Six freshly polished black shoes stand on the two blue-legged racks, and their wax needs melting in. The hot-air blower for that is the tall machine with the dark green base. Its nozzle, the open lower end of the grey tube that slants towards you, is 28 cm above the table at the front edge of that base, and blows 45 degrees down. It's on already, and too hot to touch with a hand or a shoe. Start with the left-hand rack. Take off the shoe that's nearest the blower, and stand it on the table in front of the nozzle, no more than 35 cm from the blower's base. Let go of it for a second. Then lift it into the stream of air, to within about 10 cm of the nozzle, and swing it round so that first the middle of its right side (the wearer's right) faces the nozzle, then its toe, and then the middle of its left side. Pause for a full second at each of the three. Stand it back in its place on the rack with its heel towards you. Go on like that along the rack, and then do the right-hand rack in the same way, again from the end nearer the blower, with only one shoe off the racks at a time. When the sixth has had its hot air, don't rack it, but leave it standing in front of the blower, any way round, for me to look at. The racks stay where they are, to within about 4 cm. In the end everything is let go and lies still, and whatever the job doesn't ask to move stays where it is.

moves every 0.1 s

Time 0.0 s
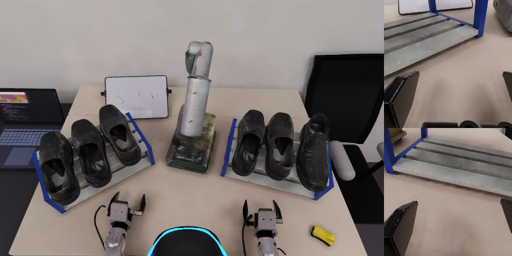C553 R560696320509522597599485494086e547683231 L447700328507522597599505491086e451688239

L504496503499503504460
L509491506498506507460
L515486509497510512460
L518483510496511515473
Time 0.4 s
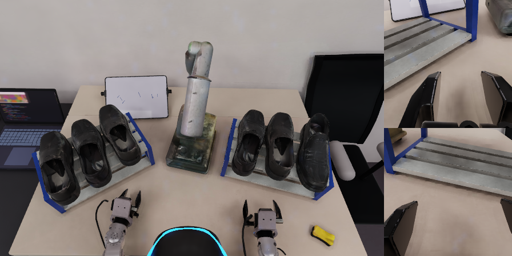C553 R560696320509522597599485494086e547683231 L450697330513525596598514483036e448687241

L521483510496512517485
L522483509496512518500
L523484507496513519500
L523485505496512519500
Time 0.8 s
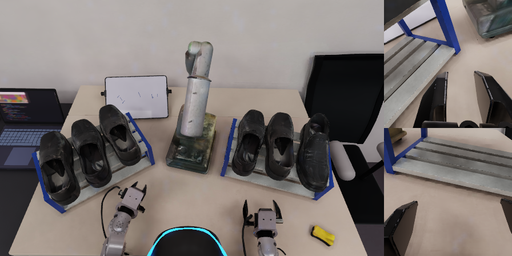C553 R560696320509522597599485494086e547683231 L457691333521532593590531469026e443685247

L522485504496512519500
L520485504497511520500
L517484505497510521500
L515485506498509520500
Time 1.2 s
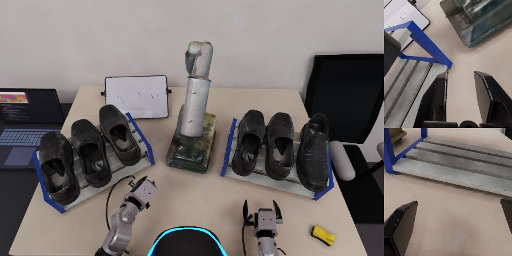C553 R560696320509522597599485494086e547683231 L465685335527540587574549454026e438681257

L512484507498509521500
L510484508498508521500
L507482509499507522500
L505482509499506521500
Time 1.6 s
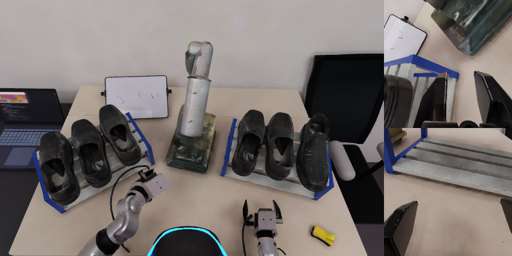C553 R560696320509522597599485494086e547683231 L471678338527549583549567444026e434671270

L501482509499505522500
L499481510499504522500
L496480511499503522500
L495479511500503522500
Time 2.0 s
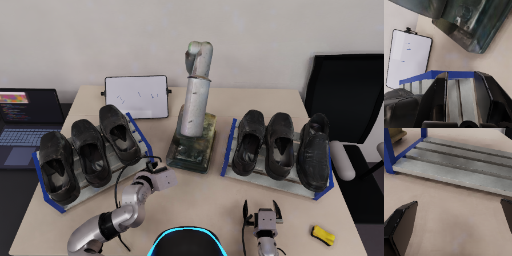C553 R560696320509522597599485494086e547683231 L473672340522556580527575440026e433660279

L493478510500503522500
L493477509501503522500
L492475509501504521500
L491474509501504521500
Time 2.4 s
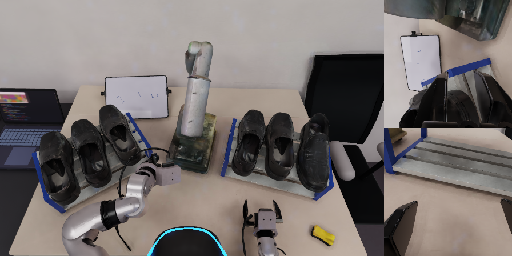C553 R560696320509522597599485494086e547683231 L473664342511562578497578438026e434646284

L490472508501504521500
L490470508501504522500
L487470507501503521500
L485469507502503521500
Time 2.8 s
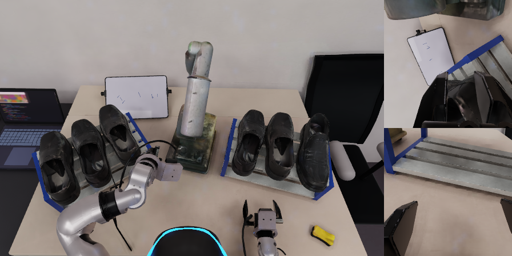C553 R560696320509522597599485494086e547683231 L470657343501565576471573438026e435636285

L482470507502503521500
L480470508502504521500
L475474509501504521500
L472476510501504521500
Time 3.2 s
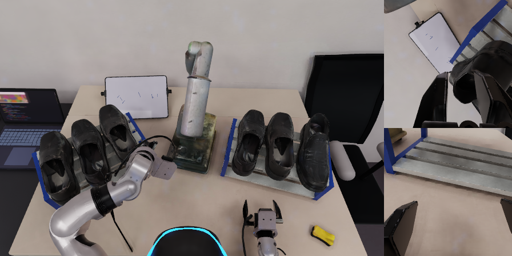C553 R560696320509522597599485494086e547683231 L464650345489565575448561440026e434630283

L469480510500504521500
L467483509499504521500
L465486507497503520500
L464487505496503520500e497487491
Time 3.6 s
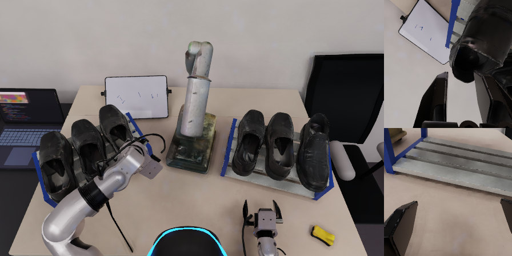C553 R560696320509522597599485494086e547683231 L453648346477565573430541441026e433627280

L476488504499502512500e499489493
L477492502497502511500
L480497501496501510500
L480494501497501510500
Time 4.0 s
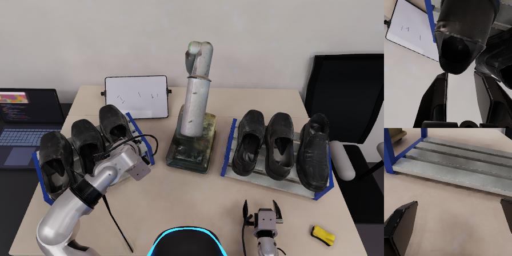C553 R560696320509522597599485494086e547683231 L446649346470566569422524442026e433625279

L483495501497500510500
L487495501497500509500
L490495502497500508500
L493493502499500505500
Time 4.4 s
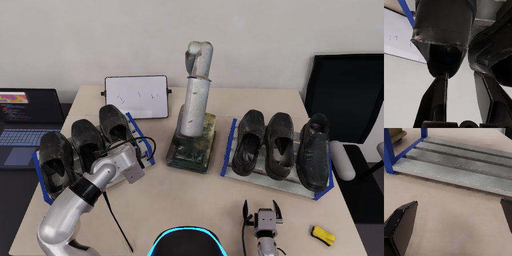C553 R560696320509522597599485494086e547683231 L442652345464568564419511443026e433625279

L495493501498499505500
L497494500497498507500
L497493500498498506500
L498492500498498505500e508489501
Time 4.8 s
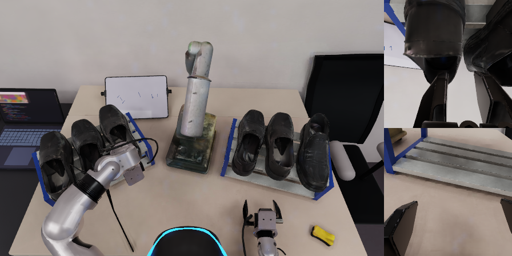C553 R560696320509522597599485494086e547683231 L442654344459569560417499444026e435624281

L498491499498497505500e508488501
L498493500499497503500
L498494501
L498490503503498498500
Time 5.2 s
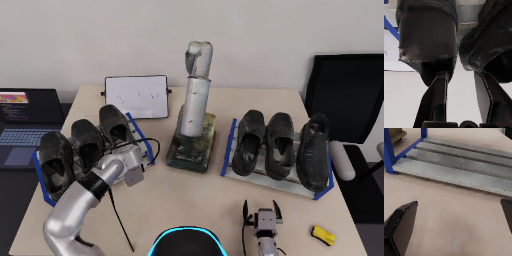C553 R560696320509522597599485494086e547683231 L441654343454568556418491443026e436622281

L499489503504498498500
L499488504504498498500
L500488504504498498500
L500490503503498498500
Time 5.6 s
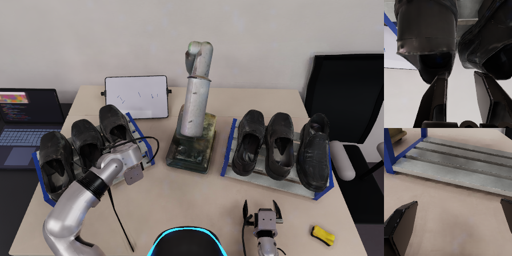C553 R560696320509522597599485494086e547683231 L441652344453568557419493442026e437622281

L501494502
L501497501
hold
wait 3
L496510507
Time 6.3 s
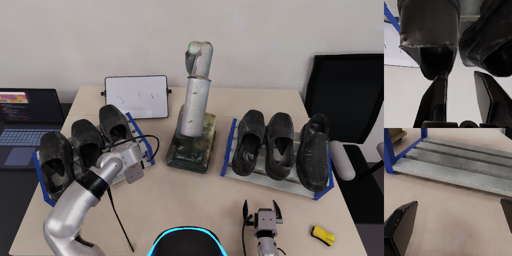C553 R560696320509522597599485494086e547683231 L441652344454568557419495441026e437622281

L492518513
L491518513
L490516511
L492515510
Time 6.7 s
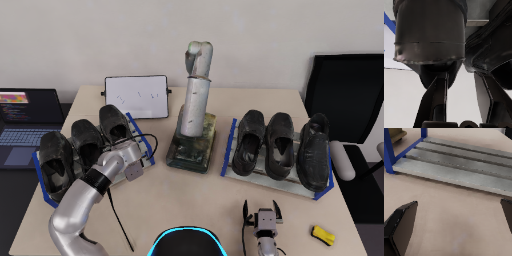C553 R560696320509522597599485494086e547683231 L439657349455568557419496441026e438624283

L492516509
L493513507
L493511506
L494510505
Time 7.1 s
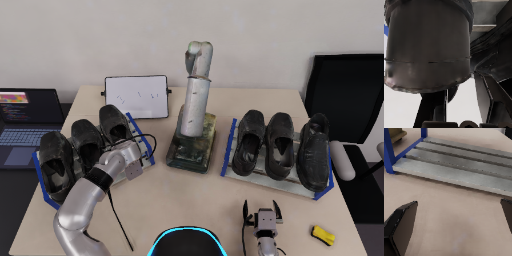C553 R560696320509522597599485494086e547683231 L438661351455568557419496441026e439626285

L494509504
L495509504
L495509504
L495507503
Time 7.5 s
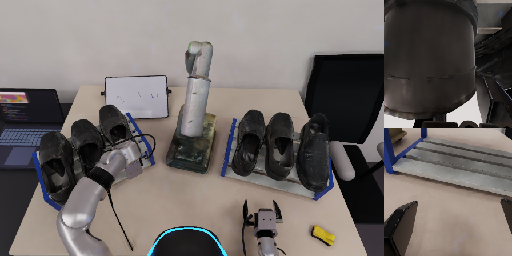C553 R560696320509522597599485494086e547683231 L437663353455568557419496441026e439627286

L495505501500500501474
L497504500500500501474
L497503500500499501488
L499503500500500501495
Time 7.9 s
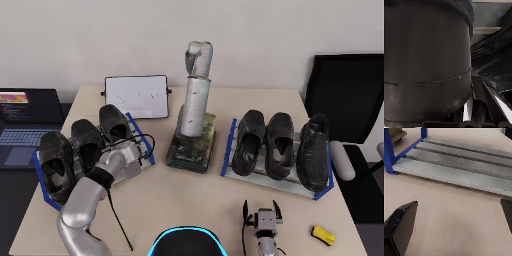C553 R560696320509522597599485494086e547683231 L436664353454568557420495441006e439627286

L499503500499500501495
L499503500499500501494
L499503500
L499503500
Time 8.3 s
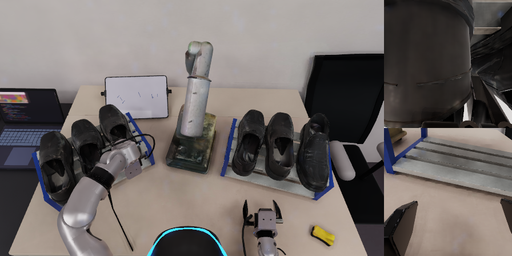C553 R560696320509522597599485494086e547683231 L436664353454568557420495441006e440627286

L499503500
L499503500
L499503500
L499503499
L499503499
L499503499
L501490497499502500494
L504478494499503500494
L514474484498509499494
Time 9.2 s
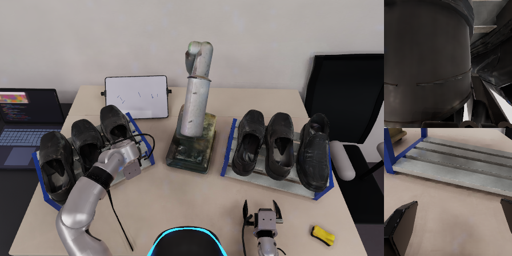C553 R560696320509522597599485494086e547683231 L437661351455569557418493444006e439626285

L522474477500512497494
L522479476500513497494
L525484474500516497494
L524485470500519497494
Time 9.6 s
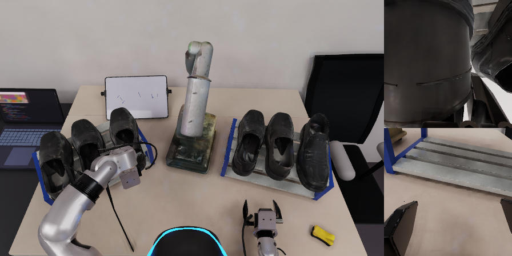C553 R560696320509522597599485494086e547683231 L443656342467572561410495457006e434623278

L518487476501514498494
L516489474500516499494
L512489470501519500494
L508489461501522502494
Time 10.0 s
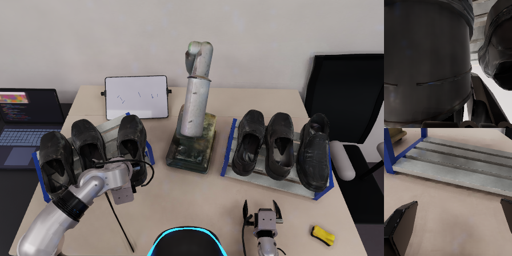C553 R560696320509522597599485494086e547683231 L446654332480574565403496475006e428622269

L507492459501523503494
L507494473501517503494
L507495473501517504494
L507495469502518504494
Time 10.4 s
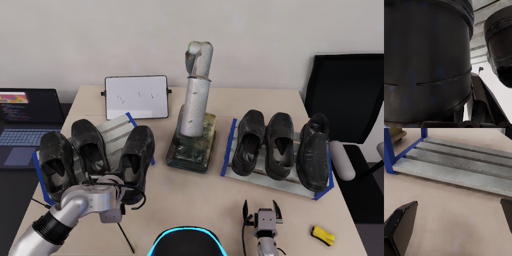C553 R560696320509522597599485494086e547683231 L448653320492574567400493496006e423624260

L505495475502514503494
L513500479500515504494
L521503480499518504494
L529505483498521504494
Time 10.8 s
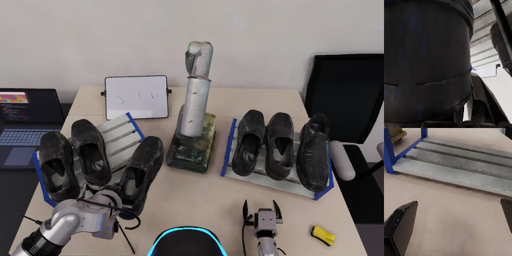C553 R560696320509522597599485494086e547683231 L452654312502574567402488516006e422626255

L535508490498522503494
L539507498499522502494
L538506502501521501494
L537507502502520499494
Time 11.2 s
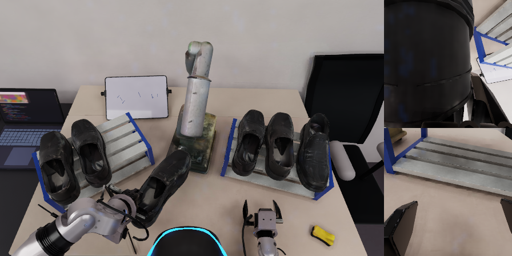C553 R560696320509522597599485494086e547683231 L466658310519577561411488544006e423624259

L535510500502520497494
L531518498501520497494
L528524499501520497494
L519517500502514497494
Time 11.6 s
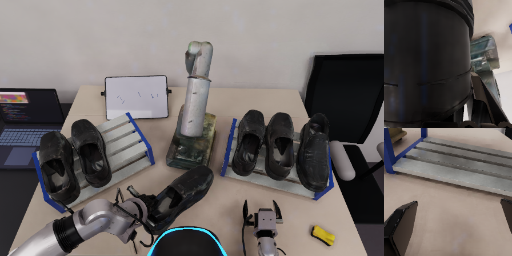C553 R560696320509522597599485494086e547683231 L476666308535578552424492564006e424625264

L515519501502512496494e498512507
L514524502501511494494e497516507
L514526501502512495494
L515522504506511493494
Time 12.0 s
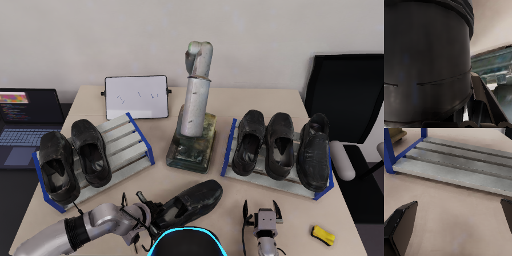C553 R560696320509522597599485494086e547683231 L480677306546578544433498574006e423630266

L511525507507507492494
L507526505505505493494
L503521503506503494494
L500515503508501494494
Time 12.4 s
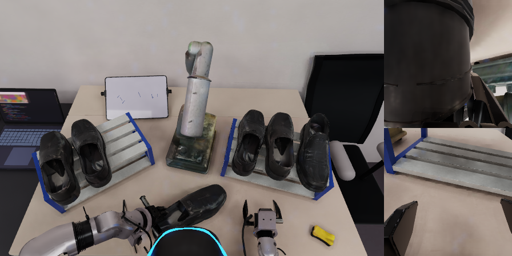C553 R560696320509522597599485494086e547683231 L481687307552574543437499578006e423635267

L497513502507499495494
L499509502506499496494
L502506502505500496494
L502505502504500497494
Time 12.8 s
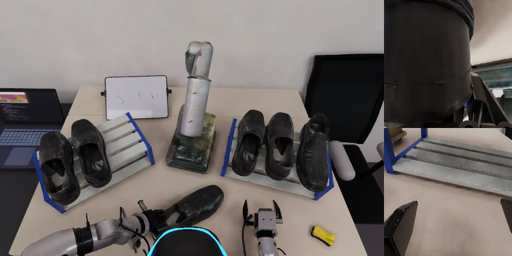C553 R560696320509522597599485494086e547683231 L479693307554570547436498577006e422638266

L503504502503500498494
L504503502
L503504501
L503505501
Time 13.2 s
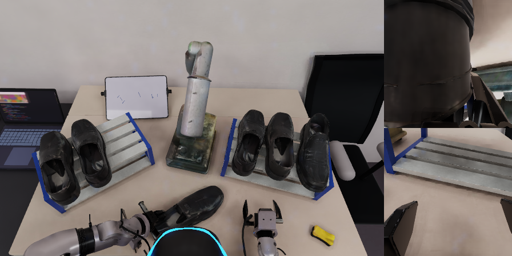C553 R560696320509522597599485494086e547683231 L480696307554569548436497577006e422639267

L503503500
L502502500
hold
hold
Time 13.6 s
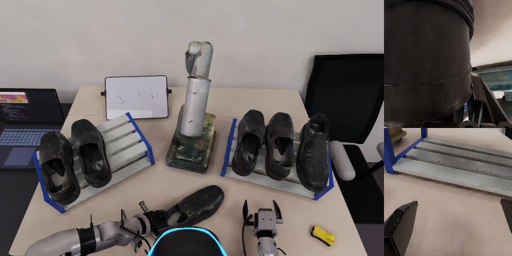C553 R560696320509522597599485494086e547683231 L480696308555568549436497577006e422640267

L501500498
L501500498
L501500498
hold
L500497498500500499533
L498495497499500499533
L497494496499500500524
L498492495499500500506
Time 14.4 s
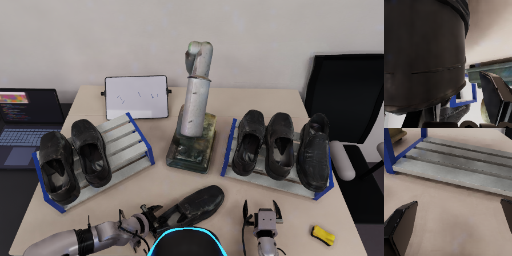C553 R560696320509522597599485494086e547683231 L479694308555567550435496576038e421639265

L498492495
L497492495
L499496495
L500498496
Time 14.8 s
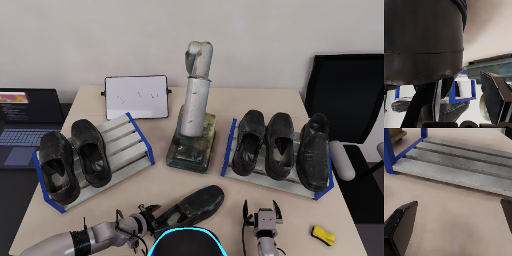C553 R560696320509522597599485494086e547683231 L478692307555567550435496576039e421637264

L501500497
L501500497
L501500497
L500500497
hold
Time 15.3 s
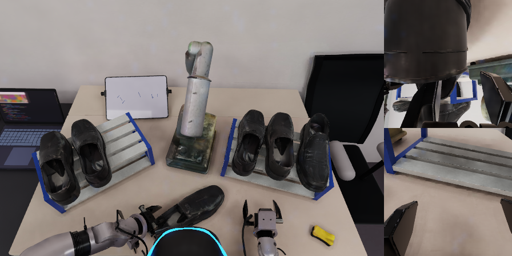C553 R560696320509522597599485494086e547683231 L478692307555567549436497576039e421637264

hold
hold
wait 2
L501504501
L502507501
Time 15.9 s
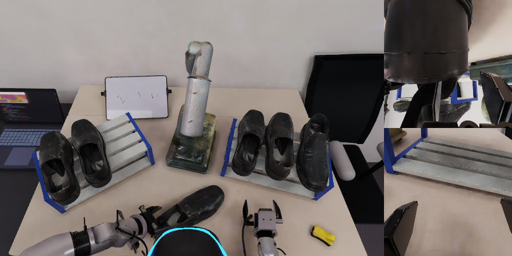C553 R560696320509522597599485494086e547683231 L479692306556567549436497577039e421637264

L502509502
L500507502
L501507502
L502507503
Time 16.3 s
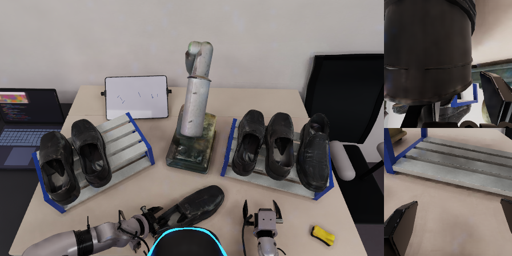C553 R560696320509522597599485494086e547683231 L479694307556567549436498576039e421639265

L503508503
L501506503
L500504502500500501461
L499502501500500501461
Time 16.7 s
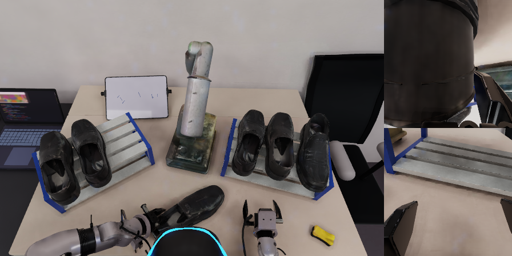C553 R560696320509522597599485494086e547683231 L480696307556567549436498576024e422640267

L499502500500500501476
L500501499500500500494
L500501499500500500494
L500501499500500500494
hold
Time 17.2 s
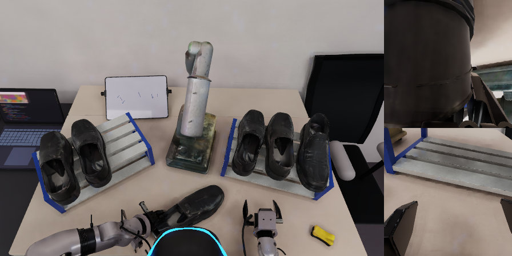C553 R560696320509522597599485494086e547683231 L480696308555568549435497576006e422640267

hold
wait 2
L502488499499500499494
L504475499498499497494
L511470497492496493494
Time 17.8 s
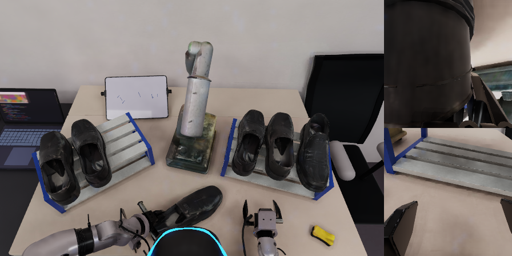C553 R560696320509522597599485494086e547683231 L479693307553570548434499575006e422638266

L521470498489494487494
L522480494485492488494
L517488492483491490494
L515488490482490492494
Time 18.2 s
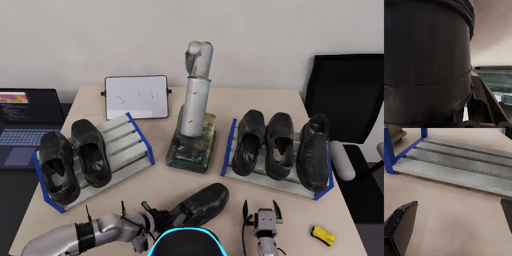C553 R560696320509522597599485494086e547683231 L485688304557572539428520567006e423636268

L514486490481489492494
L512482492482488493495
L510482491481488493494
L509481494481489493494
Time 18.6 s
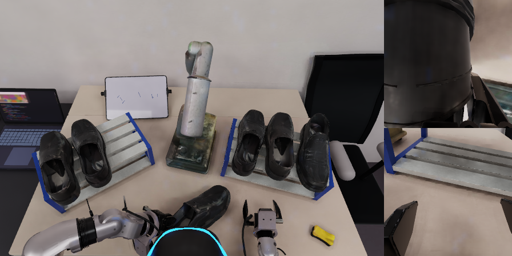C553 R560696320509522597599485494086e547683231 L488684299556577529422538550006e424634270

L508481495481489492494
L507481499481489492494
L506481502481489492494
L504481506481489491494
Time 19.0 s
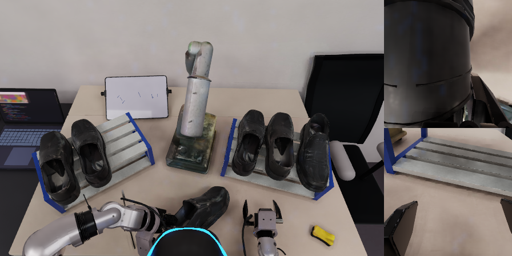C553 R560696320509522597599485494086e547683231 L489681298558579519420550533006e425632271

L503482506481490490495
L499483507481490489494
L498483507482490488494e499504500
L496481508483489486494e498505498
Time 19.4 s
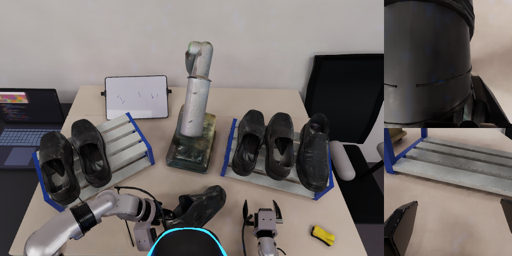C553 R560696320509522597599485494086e547683231 L488678299564577507423563506006e425633271

L496479510484489485494
L496475511485489484494
L495476511485489484494
L494477510485489483494
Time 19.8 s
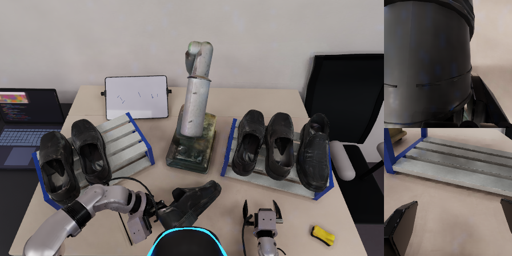C553 R560696320509522597599485494086e547683231 L485674301572570502431571486006e424634270

L495476511485489482494
L498474513486489481494
L500473515487489481494
L503472518487490480494
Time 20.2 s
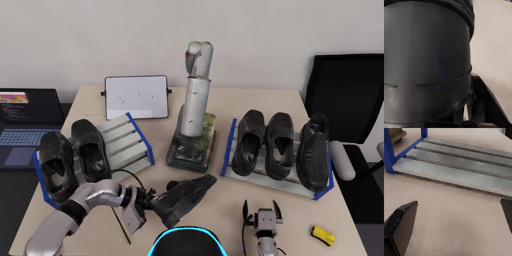C553 R560696320509522597599485494086e547683231 L483669305583556501448576461006e424635271

L504471520488490480494
L505471521489490481494
L504471522490490482494
L504473520492491484494
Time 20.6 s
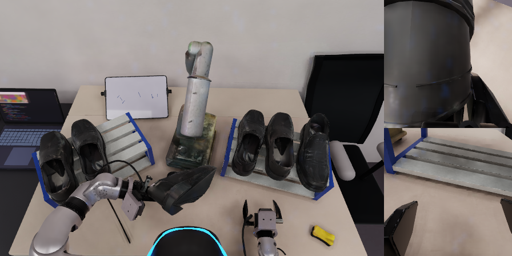C553 R560696320509522597599485494086e547683231 L483664310590544502464575445006e425636273

L503474520493492485494
L503478514497494489494
L503482509501497492494
L501485505503498494494
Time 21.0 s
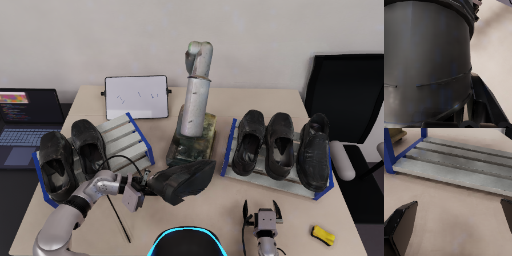C553 R560696320509522597599485494086e547683231 L484662314593537504474573437006e426637275

L502485504503499494494
L502485504504499494494
L502484505504499495494
L502487504504499496494
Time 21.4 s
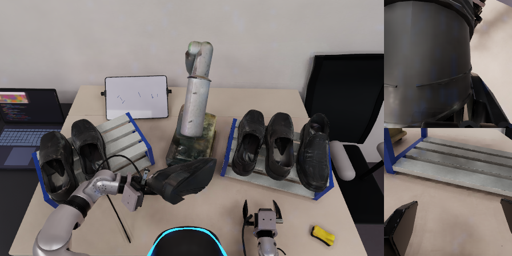C553 R560696320509522597599485494086e547683231 L484661314594535505476574437006e426637275

L501490503503499497494
L501495501
L500498500
hold
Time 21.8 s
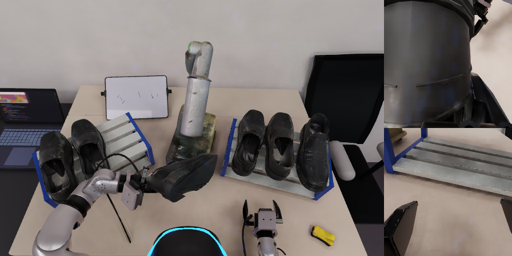C553 R560696320509522597599485494086e547683231 L484658315594532507479576439006e426637275

hold
hold
hold
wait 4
L499507493505501499494
